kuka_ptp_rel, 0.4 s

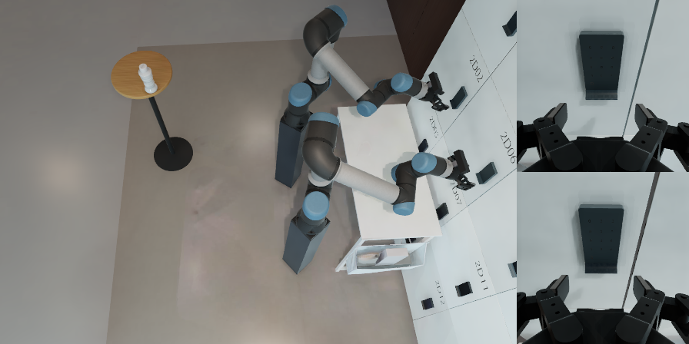R joints -102 -90 109 -158 -50 -29, -604 -75 426, -86 0 -50, 0 100 0, 74. L joints -327 -98 118 -169 -74 -9, -600 305 426, -87 1 -50, 1 100 0, 78. Camera 301 950 1838, -3 -45 -89, -100 7 0

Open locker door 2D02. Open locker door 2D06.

R: PTP_REL {A1 1.39, A2 2.50, A3 -0.85, A4 -2.60, A5 -0.99, A6 1.36}
R: GRIP(68.0)
L: PTP_REL {A1 0.40, A2 2.79, A3 -1.11, A4 -1.62, A5 -0.01, A6 -0.05}
L: GRIP(68.0)
